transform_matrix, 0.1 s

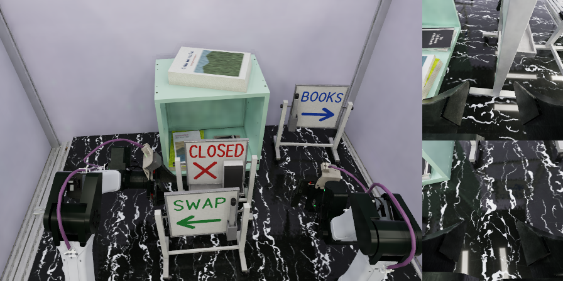R 379 -330 55, 94 -2 -34, -8 -98 -16, 87. L 402 95 100, 2 -99 -15, -100 -2 5, 77. Camera -261 44 926, 73 -6 -68, -9 -100 0
right matrix: 0.335 -0.082 0.938 0.379 -0.180 -0.983 -0.022 -0.330 0.925 -0.162 -0.345 0.055; gripper: 0.087
left matrix: 0.056 -0.998 0.016 0.402 -0.147 -0.024 -0.989 0.095 0.988 0.053 -0.148 0.100; gripper: 0.077

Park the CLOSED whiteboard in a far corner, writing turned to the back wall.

right matrix: 0.335 -0.082 0.939 0.379 -0.180 -0.983 -0.022 -0.330 0.925 -0.162 -0.344 0.055
left matrix: 0.020 -0.999 -0.033 0.395 -0.084 0.031 -0.996 0.083 0.996 0.023 -0.083 0.123; gripper: 0.076
